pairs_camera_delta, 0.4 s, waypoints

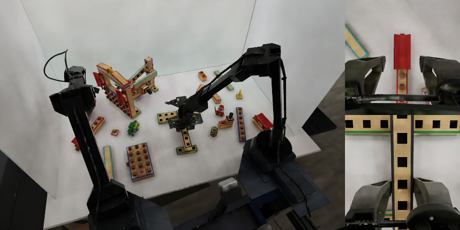R 53 69 961, -3 43 90, 99 -14 10, 31. L -414 19 881, -17 90 40, -93 -29 24, 56. Camera 828, -1 -65 -76

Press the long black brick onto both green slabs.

R: position x=-5 y=-4 z=+0 rotation rx=+0.4 ry=-0.8 rz=+0.7 grip=-31 | L: position x=+1 y=+1 z=+1 rotation rx=+0.5 ry=+0.0 rz=+0.5 grip=+1
